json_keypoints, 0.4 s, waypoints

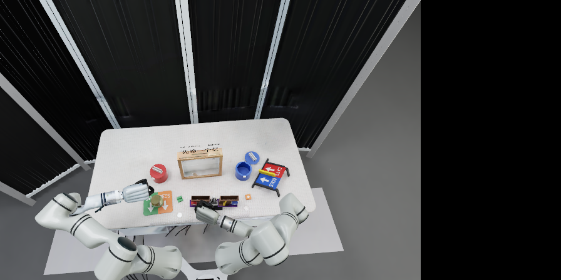R 273 -25 74, 69 4 -72, 3 100 8, 20, tips -15 98 108, -32 117 133, -29 87 77, -41 86 60, -60 81 54. L 345 249 164, 52 -10 -85, -19 -98 0, 22, tips 16 95 110, 41 114 137, 36 84 80, 49 85 63, 64 81 53. Camera -121 -46 1233, 55 -2 -83, -6 -100 -1
{"right": {"points": [189.6, -29.6, 160.9, 271.9, -45.3, 72.7, 273.2, -5.2, 76.0], "thumb": [-15.4, 97.7, 107.8], "index": [-32.0, 116.8, 132.8], "middle": [-28.6, 86.8, 77.4], "ring": [-40.9, 85.9, 60.0], "little": [-59.8, 80.7, 54.5]}, "left": {"points": [282.8, 261.1, 266.3, 340.7, 228.1, 164.3, 348.9, 269.6, 164.2], "thumb": [15.9, 95.1, 109.7], "index": [41.3, 114.2, 137.0], "middle": [35.5, 84.2, 80.4], "ring": [48.5, 85.3, 63.3], "little": [64.3, 81.2, 53.4]}}

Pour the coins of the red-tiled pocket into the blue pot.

{"right": {"points": [197.8, -28.7, 158.2, 280.4, -43.2, 70.3, 281.6, -5.6, 73.3], "thumb": [-15.6, 97.3, 108.5], "index": [-32.0, 117.2, 133.0], "little": [-59.9, 80.7, 54.5]}, "left": {"points": [282.6, 261.2, 266.1, 340.3, 226.5, 164.2, 349.1, 271.2, 164.2], "thumb": [15.6, 95.4, 108.9], "index": [41.3, 114.0, 137.0], "little": [64.2, 81.2, 53.3]}}
